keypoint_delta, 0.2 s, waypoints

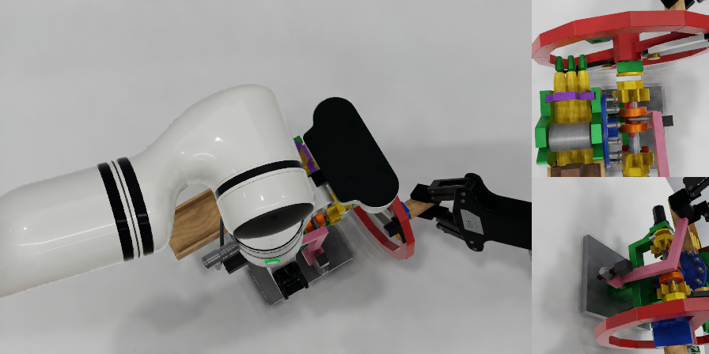R 170 822 201, -78 53 34, -30 -79 53, 18. L 10 789 134, 5 100 1, 48 -2 -88, 24. Camera 935, 0 96 27, 100 0 0

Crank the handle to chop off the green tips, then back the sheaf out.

R497484507494486509505515489 L500500500488500521511500479
